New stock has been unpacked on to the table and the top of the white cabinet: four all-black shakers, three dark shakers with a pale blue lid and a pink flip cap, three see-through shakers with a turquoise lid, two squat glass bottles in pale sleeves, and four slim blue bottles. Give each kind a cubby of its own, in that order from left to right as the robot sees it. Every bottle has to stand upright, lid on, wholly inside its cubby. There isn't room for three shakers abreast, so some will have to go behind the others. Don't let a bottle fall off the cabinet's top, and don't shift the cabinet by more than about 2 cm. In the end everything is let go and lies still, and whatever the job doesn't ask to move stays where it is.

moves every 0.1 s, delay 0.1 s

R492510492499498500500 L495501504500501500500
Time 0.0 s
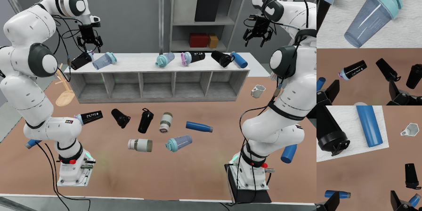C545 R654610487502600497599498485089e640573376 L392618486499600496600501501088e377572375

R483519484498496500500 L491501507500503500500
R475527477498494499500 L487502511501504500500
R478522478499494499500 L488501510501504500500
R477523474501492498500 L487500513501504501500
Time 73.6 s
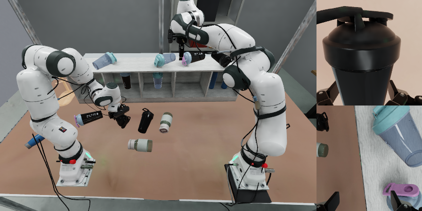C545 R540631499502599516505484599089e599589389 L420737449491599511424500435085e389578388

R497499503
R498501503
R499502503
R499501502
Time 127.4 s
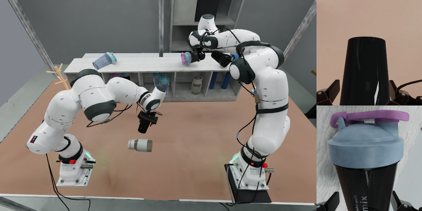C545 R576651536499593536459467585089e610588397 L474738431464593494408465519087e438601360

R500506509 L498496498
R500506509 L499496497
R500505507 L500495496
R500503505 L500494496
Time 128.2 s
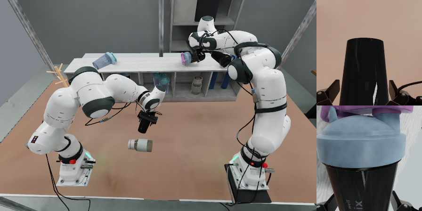C545 R576654538499593536459466585089e610590399 L474736430464593494408466520087e436599362

R500497498 L499502500
R501499497
R501500497 L501501502
R501500497 L501501502
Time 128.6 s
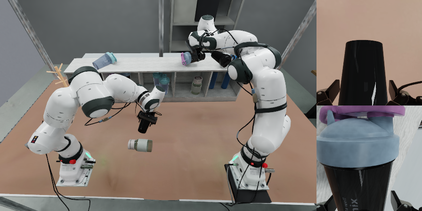C545 R576653538499593537459466585089e610590399 L473737430464593494408466520087e436598362

R501500498 L501501502
R501500498
hold
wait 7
R500500498500500500460 L500501501501500500460
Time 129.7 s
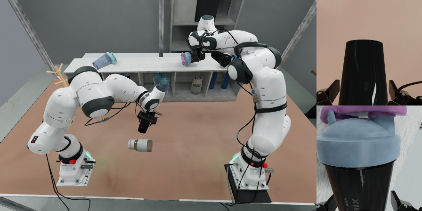C545 R576653538499593536459466585089e610590399 L473737430464593494408466520087e436598362

R500500498500500500460 L500501501501500500460
R500500498500500500460 L500501501501500500460
R500501499500500500460 L500501500500500500460
R500501499501500500460 L500501500500500500460
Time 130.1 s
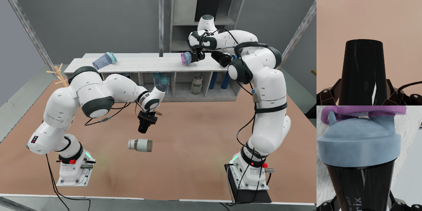C545 R576653538499593536459466585077e610589399 L474737430464593494408466520077e436598362

R500501499501500500460 L500501500500500500460
hold
hold
hold
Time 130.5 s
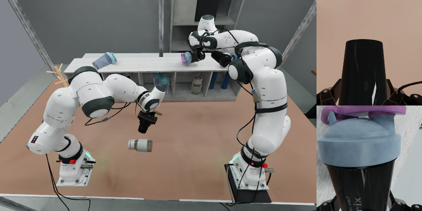C545 R576653538498593536459466585077e610589398 L474737430464593494408466520077e436598362

hold
R499497501 L500491500
R499494501 L500481500
R500490501 L500467500500499498490
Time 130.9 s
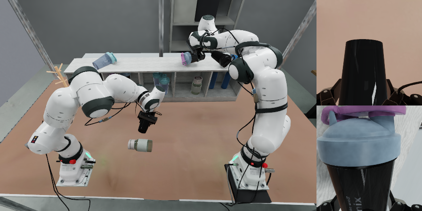C545 R576653538498593537459466585077e610589398 L474736430464593494408466520077e435598362

R500487501 L499454498499498497490
R501482501 L499452494497494489490e455458509
R502478502 L497454489494491482490e441450515
R503474502 L492458485492489477490
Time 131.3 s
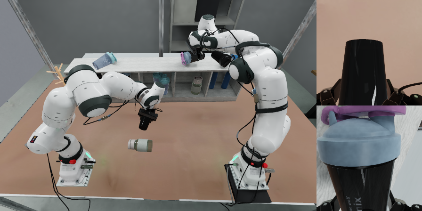C545 R576652537497593537459465584077e610588398 L475729433468595496406469517077e432594361

R503471503 L489461483491487474490
R502469503499501498490 L488461479489486472490
R502468503499502497490 L490461476488486472490
R499472496499504496490 L490459475486487472490
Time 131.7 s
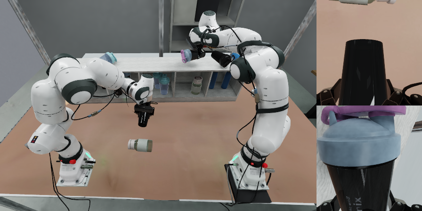C545 R575646536497593536459466585077e611588397 L473721433488599490401489505077e417583366

R497477491499506496490 L490458475486487472490
R494483484499509495490 L489456476485487472490
R492487480499510496490 L489454476485486472490
R491490477499510496490 L487451475484486473490
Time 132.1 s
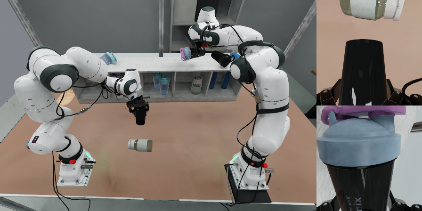C545 R573641532500594534461468587077e610587395 L468713430511597479401509489077e400576370

R493492475499510497490 L486449475483486474490
R495495474499510497490 L485448475481486474490
R496496473499510497490 L485446474480487475490e411497498
R497496473499510497490 L484446474478488476490e416501495
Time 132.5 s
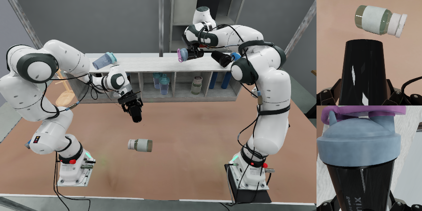C545 R568641525504594533467470590077e609585392 L461704428532590470407522470077e380572372

R496496473499510497490 L483445476478488477490
R496496473500511498490 L483445479478488478490
R495497473500511498490 L483446480477488479490
R495497474500511498490 L483447482476488480490
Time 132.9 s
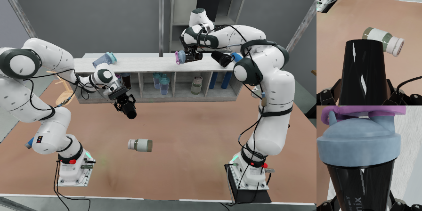C545 R565642517508595531474472592077e609583387 L453695424548577458416527453077e364572372

R496497474500511498490 L483448484475488482490
R496497475500511498490 L484450488475489483490
R496497476500511498490 L484452490474489484490
R495497476500511498490 L485453495474490484490e471509502
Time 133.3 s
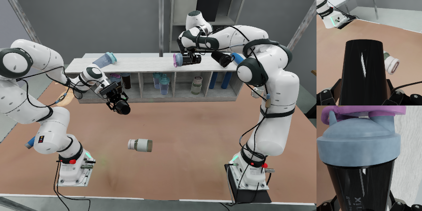C545 R561644509511595529481474595077e610581384 L444687420561559447425522437077e355574372

R495497476501512498490 L485454499474490485490e477508506
R495498477501512497490 L486456504474490485490
R495498477501512497490 L487458506474491486490
R494498478501512498490 L488463509475492487490
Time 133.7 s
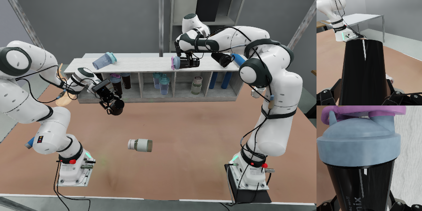C545 R557647501514596526489475596077e610580381 L436679419572537442435510425077e351575374

R494498478501512498490 L487468511475493488490
R494498479501513498490 L487472514475493489490
R494498479502513498490 L487473515474493488490
R494499479502513498490 L488472517474492487490
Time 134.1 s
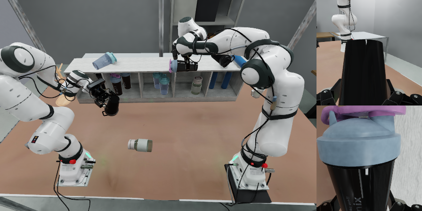C545 R553650493517596523498477597077e609579379 L429676421579519441441494419077e348578380

R493499479502513498490 L488471518473491484490
R493500479502513498490 L487471520472491482490e430546518
R493500480502513498490 L486472522471490481490
R497497488502510498490 L492474519479493483490
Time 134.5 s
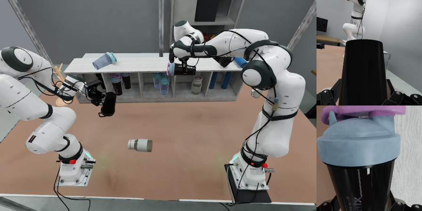C545 R549653486520596520508477597077e609579377 L423675424585503447449475418077e340583385

R497496490502509498490 L492476519481494483490
R498495491502509498490 L493478519483495484490
R498495491502509499490e502500501 L492479519484495486490
R498494494502507499490e503500502 L495480517488496487490
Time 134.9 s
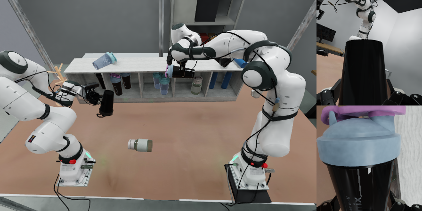C545 R547656481522596518515478596077e608579376 L420674427588488454453463420077e329591387

R499494496502507499490 L496480517489496487490e472527504
R502493498502507499490 L497480516490497488490
R503493499503507498490 L496480517490496488490
R502493499503507498490 L495480517490496487490
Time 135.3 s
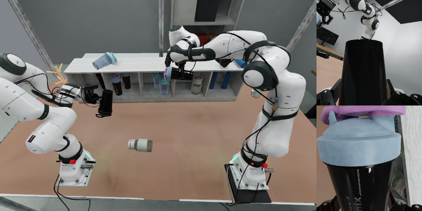C545 R545657478523596517518478596077e608579376 L418674429589481459455456422077e325594388

R501494498503507498490 L495480518490495487490
R501493498502507499490 L495481517491496487490
R502492501502506499490 L497481515494497488490
R503491503502505499490 L499481513496498489490
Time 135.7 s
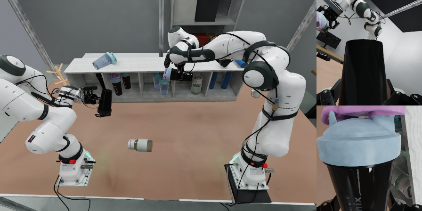C545 R544659476523596517522478595077e608579376 L416674431590476464457450425077e323597388

R503490504502504499490 L500480512498498489490
R503490504502504499490 L501480511498498490490
R503490504502504499490 L501480511498498490490
R503490504502503499490 L501480511499499490490
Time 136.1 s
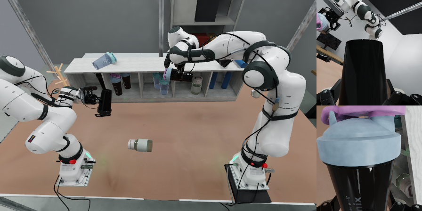C545 R545659476524596516523478595077e608579376 L416674432590474465457450425077e322598389

R501491505 L500484509499499492490
R500494504 L501489506499499494490
R499497504 L501493504500500496490
R499500503 L501496501
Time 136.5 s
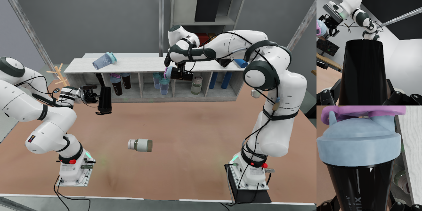C545 R545656476524595517525477594077e609578376 L416670434589468466454452425077e320600389

R499502502 L500498500
R499502502
R499502501 L499501498
R499502502 L499501497
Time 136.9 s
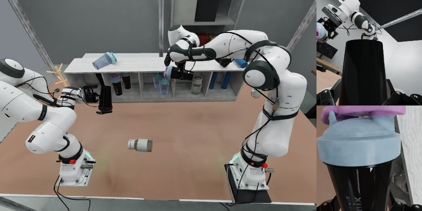C545 R545656476525595517525477594077e609579376 L416669435588466466453453425077e318602390

R499502502 L499501497
R499502502 L499501497
R499501502 L499501497
L499502497
L500502497
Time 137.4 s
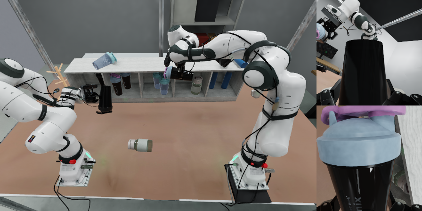C545 R545656477525595517525476594077e608579376 L416669435588466467453453425077e318602390

L500502496
L500502496
L500502496
R497505493500503500490 L494504502493498500490
R493510486500506500490 L488506509485495498490
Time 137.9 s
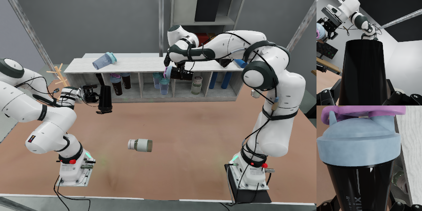C545 R545656477525595518525476594077e608579376 L416669435588466467453452426077e318602389

R490515480500509500490 L482509516479492496490
R487518476499510500490 L479508522475489493490
R487521474499510500490 L479507526474487491490
R487522473499510500490 L480507528473486490490
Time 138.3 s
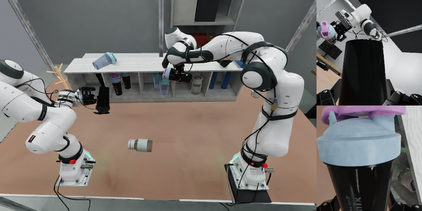C545 R543659473527595516533475591077e606580376 L411672438590462478458439433077e317603388

R487523472499510501490 L481509530473486489490e474528490
R488523472498510502490 L481510531473486489490e475528488
R488523471498510502490 L480514532473485490490
R489524471498510503490 L480516533473485491490
